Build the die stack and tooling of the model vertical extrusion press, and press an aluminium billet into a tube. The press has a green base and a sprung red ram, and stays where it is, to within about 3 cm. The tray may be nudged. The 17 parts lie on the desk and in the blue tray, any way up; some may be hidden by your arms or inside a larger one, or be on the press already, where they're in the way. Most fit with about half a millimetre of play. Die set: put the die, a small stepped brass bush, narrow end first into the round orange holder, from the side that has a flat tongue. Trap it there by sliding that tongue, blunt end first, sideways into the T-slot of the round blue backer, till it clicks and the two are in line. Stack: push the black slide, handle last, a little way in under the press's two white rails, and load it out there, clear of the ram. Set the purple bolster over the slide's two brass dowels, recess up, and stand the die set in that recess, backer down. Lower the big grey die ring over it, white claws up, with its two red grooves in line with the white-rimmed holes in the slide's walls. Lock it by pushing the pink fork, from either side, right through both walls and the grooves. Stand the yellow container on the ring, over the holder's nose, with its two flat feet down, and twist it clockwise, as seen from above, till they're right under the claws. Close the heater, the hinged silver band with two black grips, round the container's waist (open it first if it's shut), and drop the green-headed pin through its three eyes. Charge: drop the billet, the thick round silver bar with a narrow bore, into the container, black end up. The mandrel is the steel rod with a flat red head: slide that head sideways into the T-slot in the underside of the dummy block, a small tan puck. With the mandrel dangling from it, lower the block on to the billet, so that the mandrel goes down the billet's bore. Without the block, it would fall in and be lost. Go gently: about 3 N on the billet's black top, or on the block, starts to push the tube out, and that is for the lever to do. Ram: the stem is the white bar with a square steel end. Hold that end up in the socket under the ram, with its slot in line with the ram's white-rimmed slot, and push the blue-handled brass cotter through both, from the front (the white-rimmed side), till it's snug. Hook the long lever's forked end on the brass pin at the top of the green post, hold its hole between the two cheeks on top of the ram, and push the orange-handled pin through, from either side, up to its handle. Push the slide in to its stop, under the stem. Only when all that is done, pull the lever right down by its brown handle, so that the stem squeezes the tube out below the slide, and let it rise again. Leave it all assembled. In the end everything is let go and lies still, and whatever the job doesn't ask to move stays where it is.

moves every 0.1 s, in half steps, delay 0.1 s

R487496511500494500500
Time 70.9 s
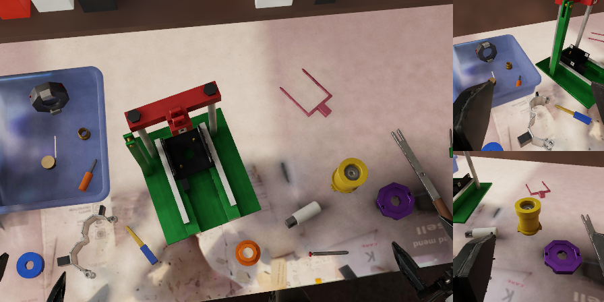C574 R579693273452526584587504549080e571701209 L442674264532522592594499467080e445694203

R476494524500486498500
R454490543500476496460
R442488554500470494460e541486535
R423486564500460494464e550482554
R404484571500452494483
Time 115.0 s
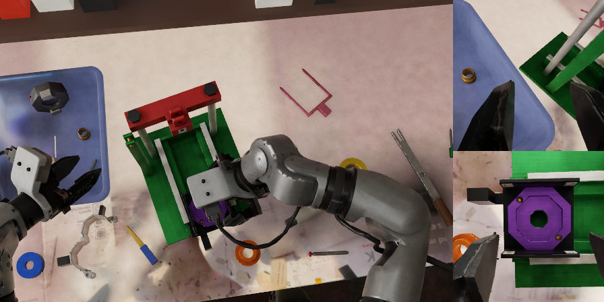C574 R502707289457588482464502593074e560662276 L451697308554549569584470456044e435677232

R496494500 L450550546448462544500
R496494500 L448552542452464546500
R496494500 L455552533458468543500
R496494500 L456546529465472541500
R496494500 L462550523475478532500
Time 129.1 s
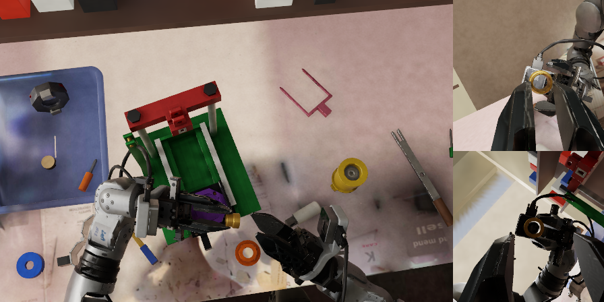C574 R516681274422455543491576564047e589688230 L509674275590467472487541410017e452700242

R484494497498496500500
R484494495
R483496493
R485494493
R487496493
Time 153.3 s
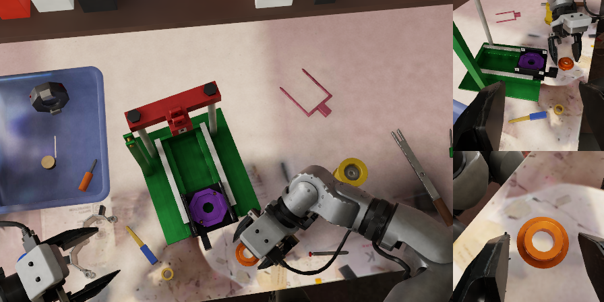C574 R515720269450571450430501572057e576676265 L468676267581538544547500412060e435668201

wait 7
R502496502
R504494504
R506488506
R507482509
R507476511
R507474511
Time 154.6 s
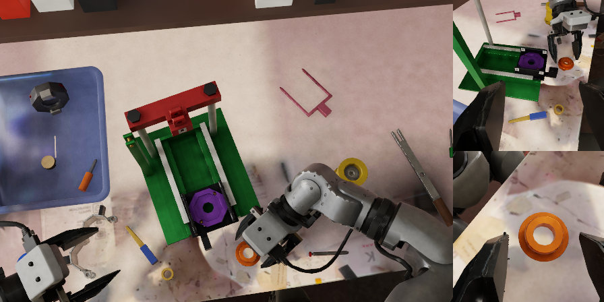C574 R517718270450571450431502572057e577675265 L468676267581538544547500412060e435668201

R507472511
R509470513
R505478508
R502486506
R500492504
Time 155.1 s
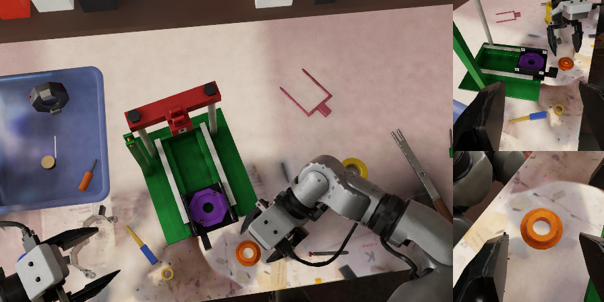C574 R518714272450571450430502572057e578673265 L468676267581538544547500412060e435668201

R500494504
R498494504
R498494502
R498494502
R498494502
R498494502
R498494502
R498494502
R498496502
hold
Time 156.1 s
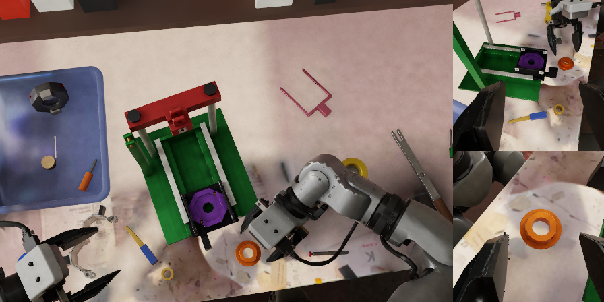C574 R518714272450571450430501572057e578673265 L468676267581538544547500412060e435668201

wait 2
R498504498
R496510496
R494514494
R497516492
R497518492
R497518492
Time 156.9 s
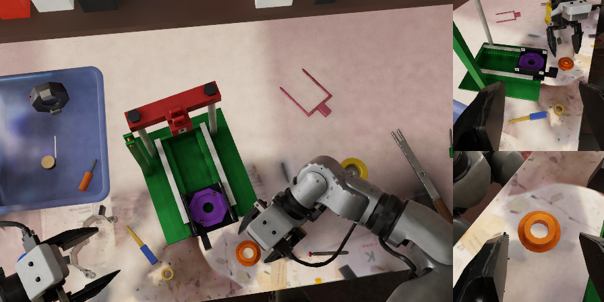C574 R517715272449571451430501572057e578674265 L468676267581538544547500412060e435668201

R497518492
R499518492
R500514494
R498514494
R498516494
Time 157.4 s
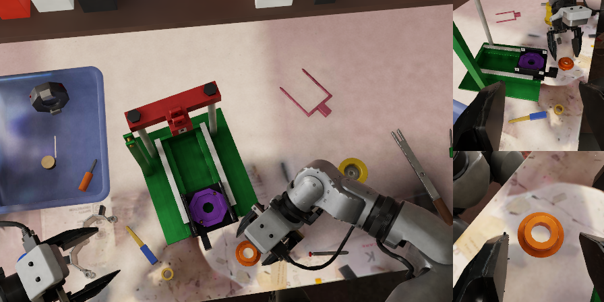C574 R517717271450571450430500572057e577675265 L468676267581538544547500412060e435668201

R498518494
R500516494
R498514494
R499516492
R498514494
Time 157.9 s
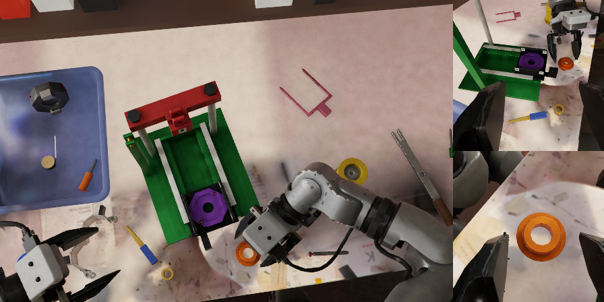C574 R516719270449571450430500572057e577676265 L468676267581538544547500412060e435668201

R500514494
R498514494
R500512494
R500510494
R502508496
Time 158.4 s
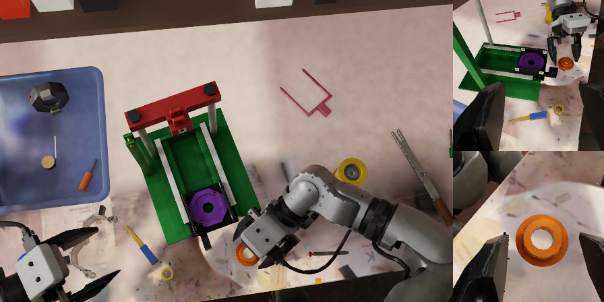C574 R515720269449571450430500572057e576677265 L468676267581538544547500412060e435668201

R502508496
R502508496
R502508496
R502506496
R502506496
R500504496
R500504496
R502504496
R500504496
R500504496
R500504496
R502504496
R502504496
R500504496
R500504496
R502504496500500498460
R500504496500500498460
R502504498500500498460
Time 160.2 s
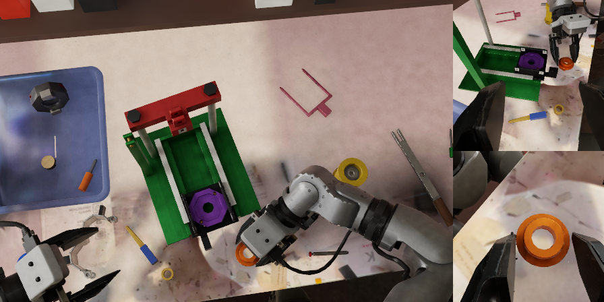C574 R515720269450571450430501572044e576677265 L468676267581538544547500412060e435668201

R502504498500500498460
R502504498500500498460
R502504498500500498460
R502504498
R502504498
R502504498
hold
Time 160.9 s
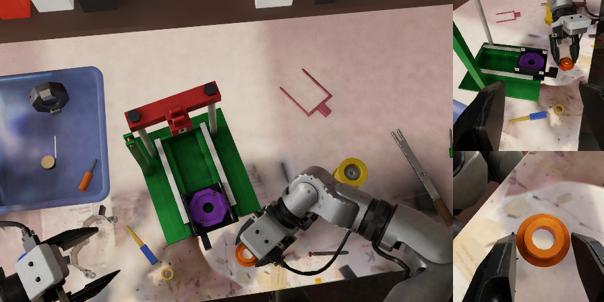C574 R515720269450571450430500572044e577676265 L468676267581538544547500412060e435668201

hold
R502486498 L504508498498506506500
R502468500 L506516498497512512500
R500444504506498502490 L512532495496522520500
R492422505509496509490 L515542493496528524500
R491428507523494514490 L519554489495536532488
R489440509533492519490 L523562486493542538488
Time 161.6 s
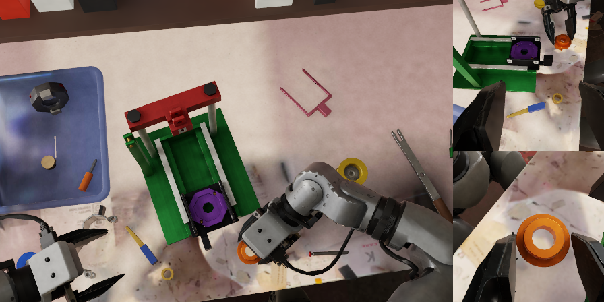C574 R516711270450574454429496571044e579671264 L470683266581551530533502406055e434666205

R487454515548490524490 L525570484493548542492
R484458521558486529490 L527574484493550544500
R486462523564486531490 L525572484493548542500
R486466521566484533490e527502468 L523568484495546540500
R486466521567484535490e527506466 L521560488495538534500
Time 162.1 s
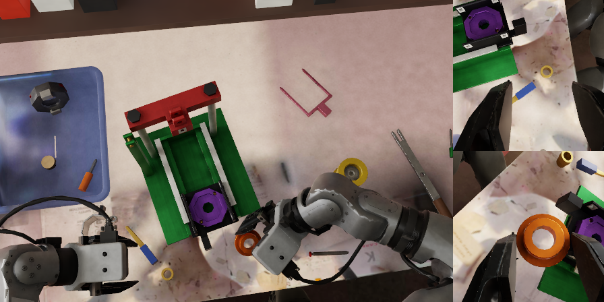C574 R515704273439576479429459557044e584667260 L475698262566576499497501400048e433659215

R486464525567482535490 L519552489496534530500
R490462527567482535490 L519554491498522520500
R490464523565482535490 L519560493499516514500
R492466521565482537490 L516556495500508506500
R492466519565482537490 L514544497
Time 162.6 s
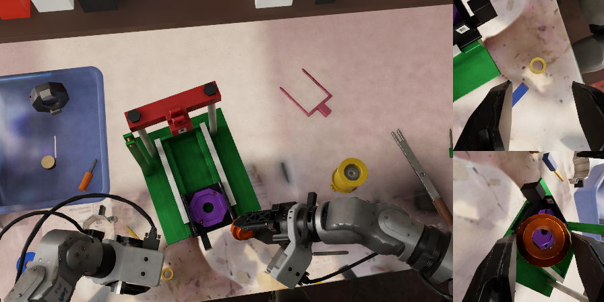C574 R513698277421561505441422521044e589669252 L479711260551585486479496402048e434654224

R494466522565480535490 L508524501
R496468524566482533490e506528480 L504510500
R496468524564482533490e499538484
R496468526563482535490
R498466528566482533490
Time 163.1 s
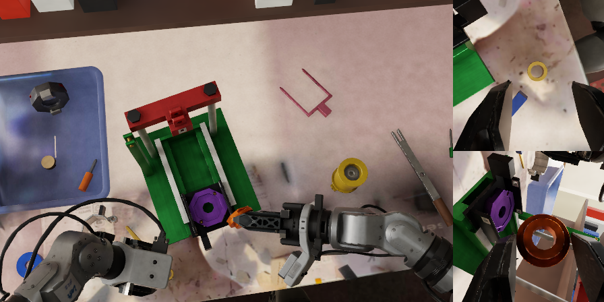C574 R512692280407532515465410476044e590674248 L480714259551585486479496402048e434653227

R500470526564482533490
R500470526562482531490
R502472526562482531490
R500472528562482531490
R500468530564484531490
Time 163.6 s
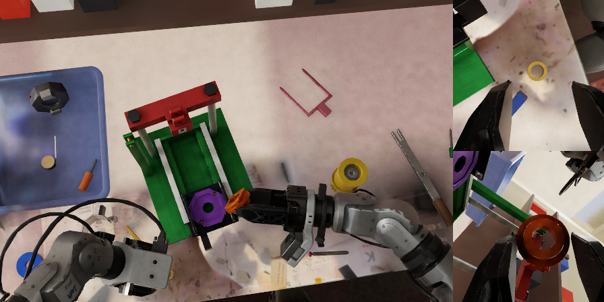C574 R511687285400501509494425434044e586682250 L480714259551585486479496402048e434653227

R498468530564484529490
R498472526562484527490
R496474524558484525490
R498478522554486524490
R499480518545488520490
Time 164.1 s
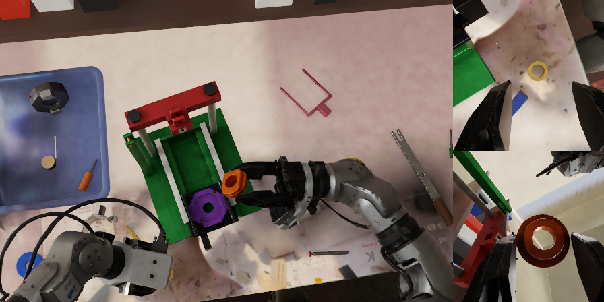C574 R510681290403478491517461409044e578687256 L480714260551585486479497402048e434653227

R499484516539490517490e473490534
R499486512529492512490e484482529
R501488510519496510490
R504490506509498507490
R500490502504498504490
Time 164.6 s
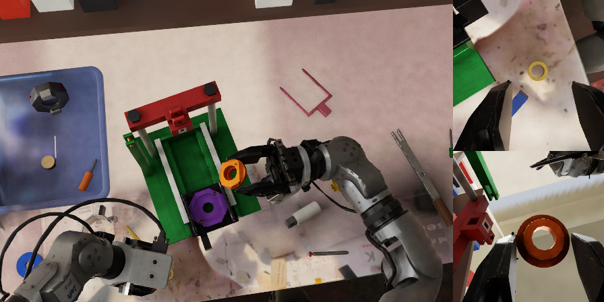C574 R510680293405474481524481405044e573687261 L480714260551585486479497402048e434653227

R500490502
R500490502
R500488502
R498488500
R498488500
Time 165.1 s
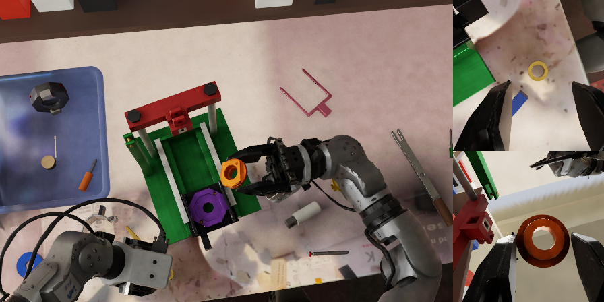C574 R510679293406474480525482405044e573686262 L480714260551585486479497402048e434653227

R498488500
R498490502
R498490502
R500492502
R500492502
R500492502
R500492502
R500492502
R500492502
R500494502
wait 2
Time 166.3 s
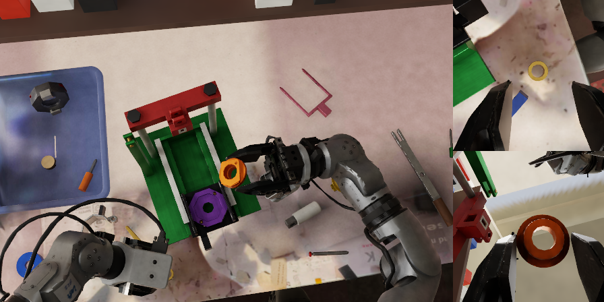C574 R510679293406473480525482405044e573686262 L480714260551585486479497402048e434653227

hold
L502506500
L506510500
L506514498
L506514496
L504512496
L504512498
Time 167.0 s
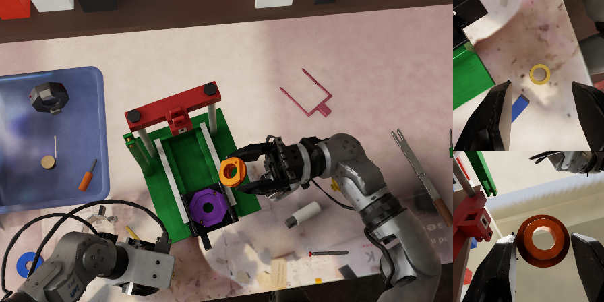C574 R510678293406473480525482405044e573686262 L481716260552585487479497402048e435653228

L504512498
L504512498
L502510498
L502510498
L502510498
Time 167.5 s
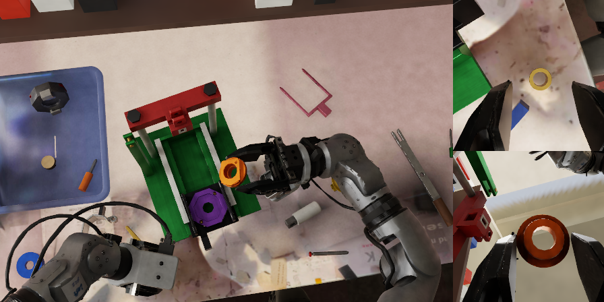C574 R510678293406473480525482405044e573686262 L482718259552585487479497402048e435652230

L502510498
L502510498
L502510498
L502512498
L502510498
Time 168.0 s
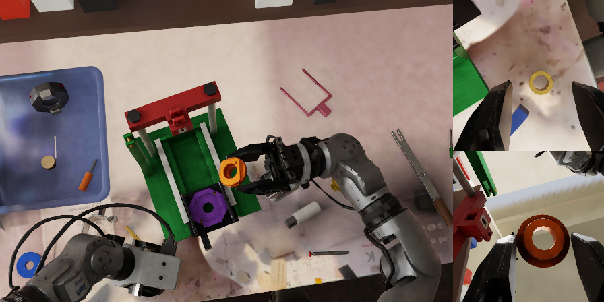C574 R510678293406473480525482405044e573686262 L483720259552585486479497402048e436652231

L502510498
L502508498
L500506498
L500504498
hold
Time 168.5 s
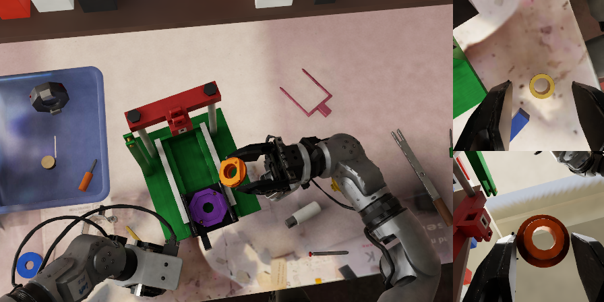C574 R510678293406473480525482405044e573686262 L483721259552585487479497402048e436652233

hold
hold
hold
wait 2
L500500500500500500460
L500500500500500500460
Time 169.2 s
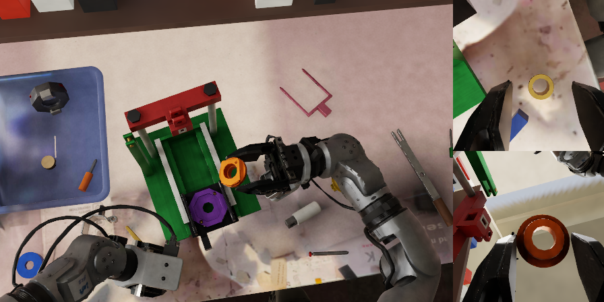C574 R510678293406473480525482405044e573686262 L483721259551585486479497402034e436652233

L500500500500500500467
L500500500500500500481
L500500500500500500481
L500500500500500500481
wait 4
L494486500502498500490
L488474497504496500490
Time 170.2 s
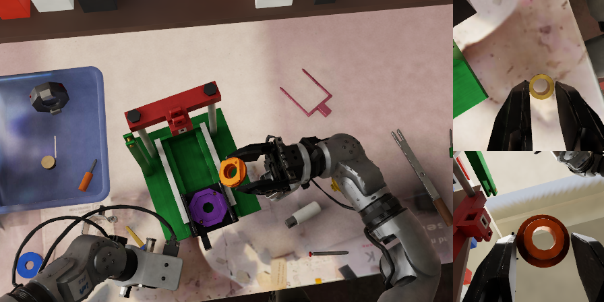C574 R510678293406473480525482405044e573686262 L483721259551585487479497402020e435654229

L469458489510488499490
L455450480512484497490
L434438477518474497490
L418430469522472500490
L400418468528464500490
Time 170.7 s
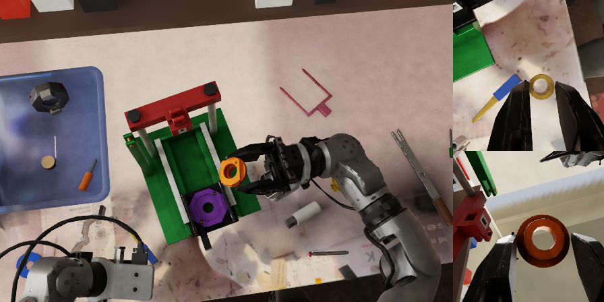C574 R510678293406473480525482405044e573686262 L472709257557582507499509400020e434663208

L392410469530462500490e551534394
L388408475536458501490e549510420
L389404481540454497490
L402410496550452498490
L411420505550452498490
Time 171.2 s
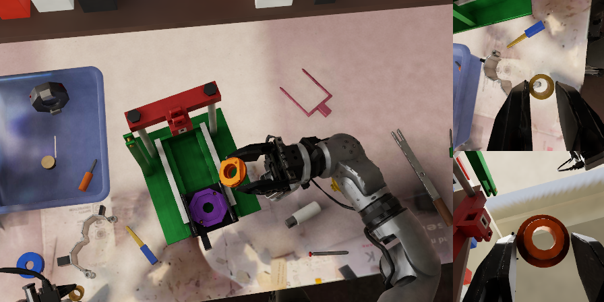C574 R510678293406473480525482405044e573686262 L448690253549574547532535412020e444672188

L428436516550454498490e528504472
L436444525550454498490e526504476
L451456534552456500490
L460460543556456500490
L470470550552458500490
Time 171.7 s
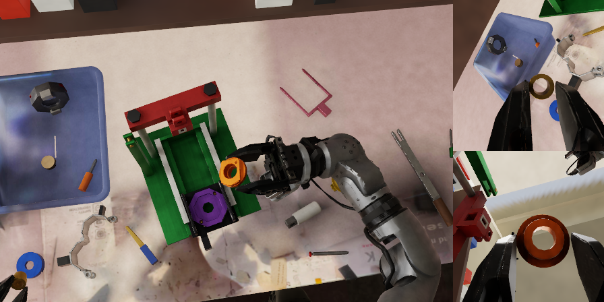C574 R510678293406473480525482405044e573686262 L434678260525545586559563450020e449678185

L477474556550460498490
L489474567551462494490
L498476576549464492490
L521476592543474485490
L536476603540482479490
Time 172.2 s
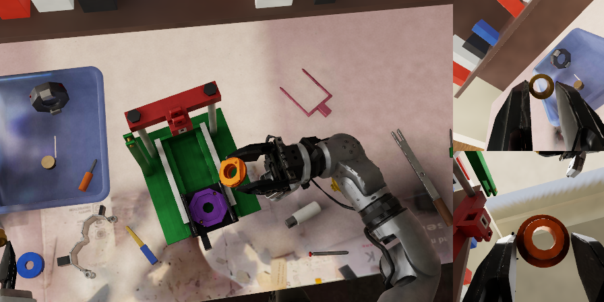C574 R510678293406473480525482405044e573686262 L430670275499504600571571497020e450688191

L565476610524502476490
L586480609512516473490
L606486599492534473490
L613492589480546472490
L615498569466554477490
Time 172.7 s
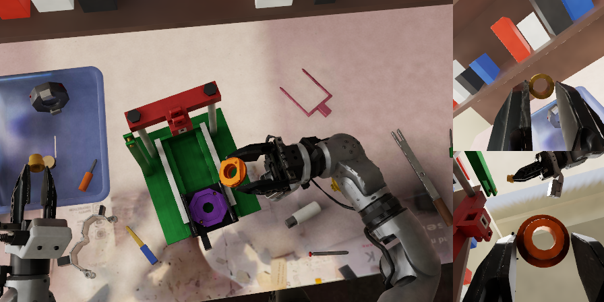C574 R510678293406473480525482405044e573686262 L449661299514492599582557493020e439688211

L608506555460556479490
L604514532453554484490
L599518518451554486490
L594522502447552490490
L589522491447552490490
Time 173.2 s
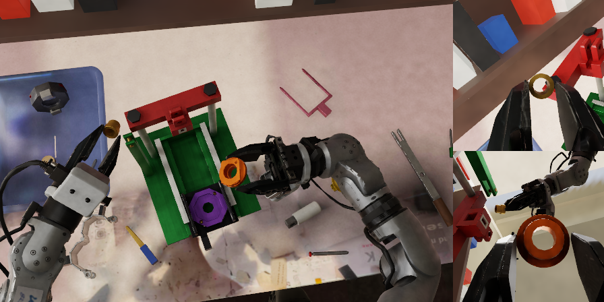C574 R510678293406473480525482405044e573686262 L473660306553515583574540446020e433674230

L586528481444550492490
L580534476442550493490
L576540472440548497490
L573540470440546499490
L567538471444542502490
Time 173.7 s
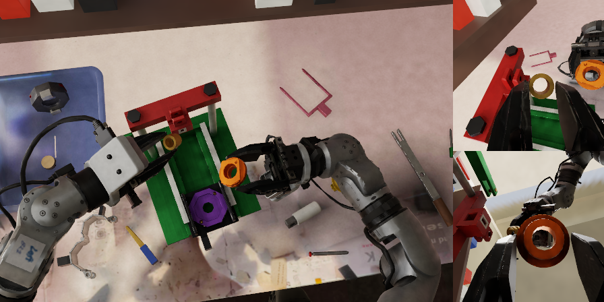C574 R510678293406473480525482405044e573686262 L494662300581537546546510412020e436664243

L558530475452538502490
L548524482462530501490
L541518485470524502490
L529516490482514501490
L521514494492508501490
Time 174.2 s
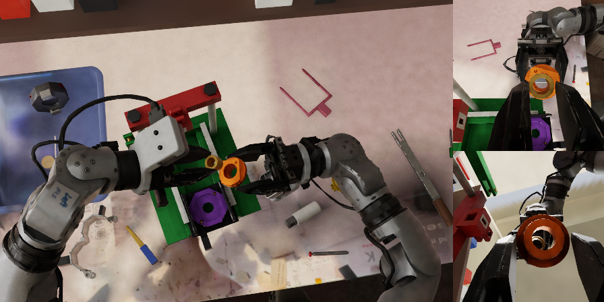C574 R510678293406473480525482405044e573686262 L505668295588546515524484404020e442662254

L510506497
L506498498
L504494498
L502494498
L504494498
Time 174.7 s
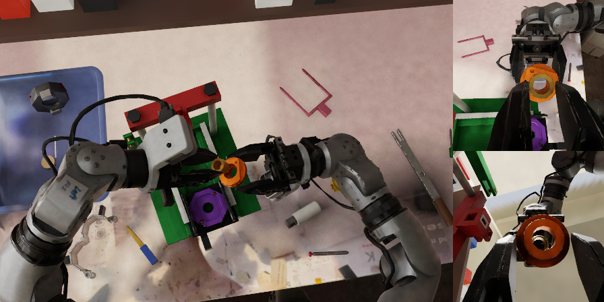C574 R510678293406473480525482405044e573686262 L506670295588546513524482405020e443662255

L502492498
L502492498
L502492498
L502492498
L502492498
L502492498
L502492498
L502492498
L502492498
L502494498
L502496500
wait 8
L500504500
L502508500
L502508500
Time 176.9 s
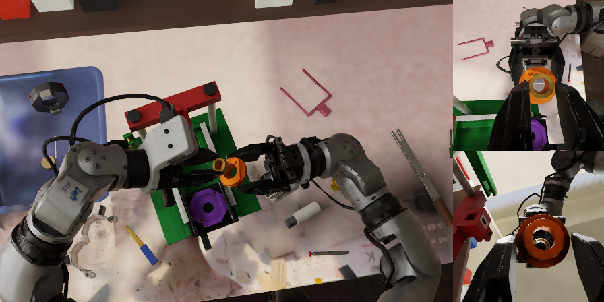C574 R510678293406473480525482405044e573686262 L506669295588546513523483404020e444662256

L504510500
L504508500498502500490
L504506500
L502506500
L502508502
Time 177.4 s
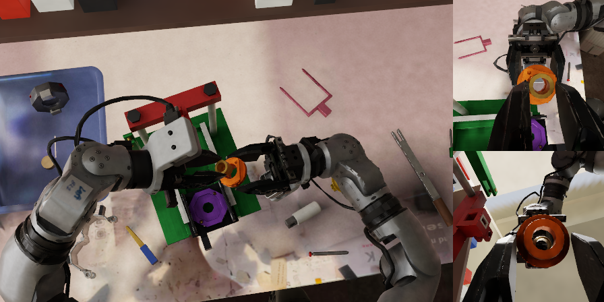C574 R510678293406473480525482405044e573686262 L507671294588546512522482404020e444663256

L502508502
L502510502
L502508502
L502508500
L502504500
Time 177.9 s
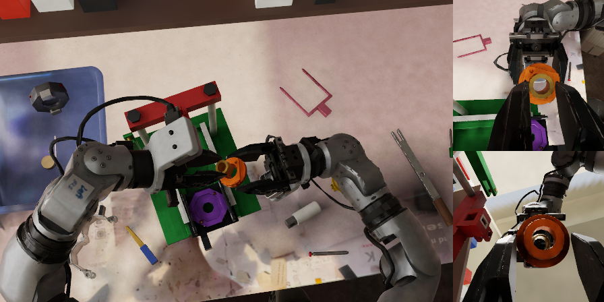C574 R510678293406473480525482405044e573686262 L507672295588546512523482404020e444664256

hold
hold
hold
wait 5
L500500500498502502490
L500500498498502504490
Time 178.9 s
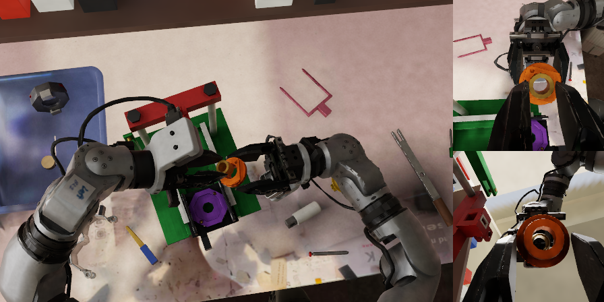C574 R510678293406473480525482405044e573686262 L508672295588546512522482404020e444664256

L502504498
L500508500
L502510502
L502510502
L502512502
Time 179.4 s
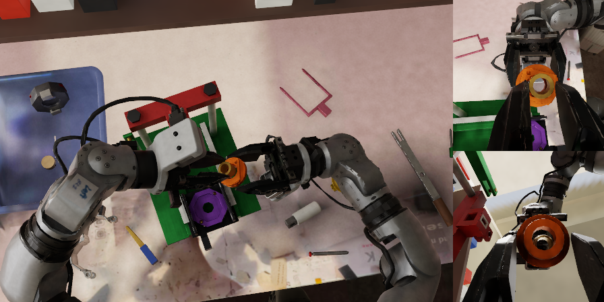C574 R510678293406473480525482405044e573686262 L508673294588547511521482404020e444664257

L502510500
L500508500
L500504500
hold
hold
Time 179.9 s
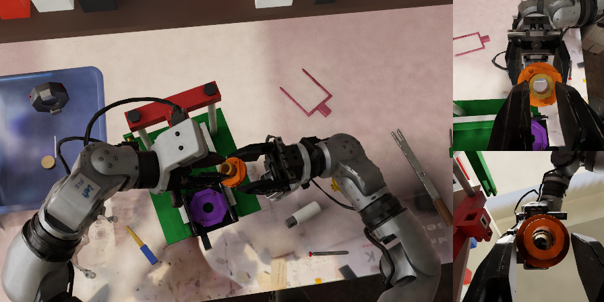C574 R510678293406473480525482405044e573686262 L509674295587548511522481404020e444665257

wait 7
L502500500
L502502500
L502504500
L502504500
L502504500
L502502498
L502504498
L504502498
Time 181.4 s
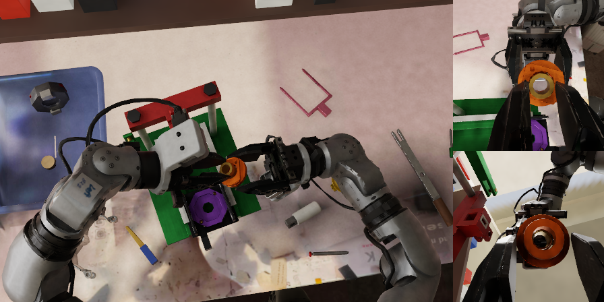C574 R510678293406473480525482405044e573686262 L509675295587548511522481404020e445665257

L504502500
L502504498
L502504498498500502490
L502504498
hold
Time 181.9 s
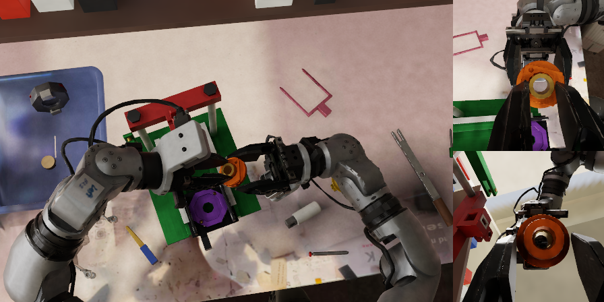C574 R510678293406473480525482405044e573686262 L509676294587548510522481404020e445666257

hold
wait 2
L500502500
L500504500498502502490
L500502500500502500514
hold
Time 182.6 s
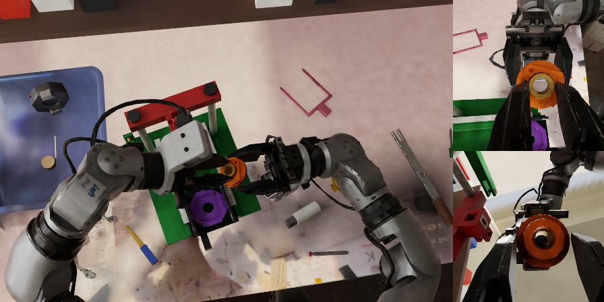C574 R510678293406473480525482405044e573686262 L510676294587549510521481404021e445666257

hold
L500502500498500500492
L500502500498500500491
L500502500500500500494
hold
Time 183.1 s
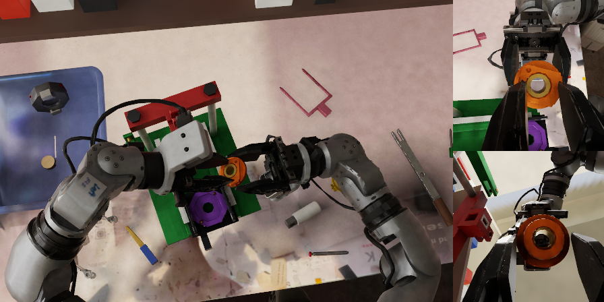C574 R510679293406473480525482405044e573686262 L510676294587549509521481404025e445666257

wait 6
L496498502
L494496502
L488490499
L484484499
Re507482507 L478476498
Re509480507 L476470498
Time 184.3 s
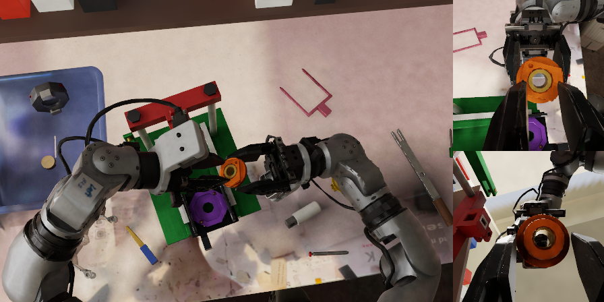C574 R510678293406473479526483405044e573685262 L508675294587549509521481404024e444664256

R502502494492498495490 L474464498
R503502488485492493490 L474460496
R506498478477484486490 L464466493496494502540
R504498472469478481490 L455474490492488503540
R509496463460470477490 L443494485485478507533
